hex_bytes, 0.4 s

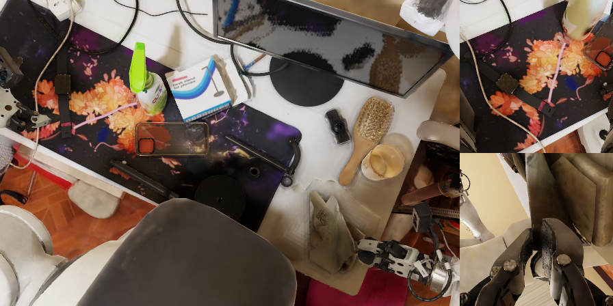R 275 1208 1, -86 38 35, 21 88 -43, 8. L -362 1069 298, 65 58 49, 62 -3 -78, 120. Camera 1279, 0 99 16, 100 0 0

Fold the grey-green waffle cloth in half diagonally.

6CE72D5EB8088097F4A61800800800800800800000
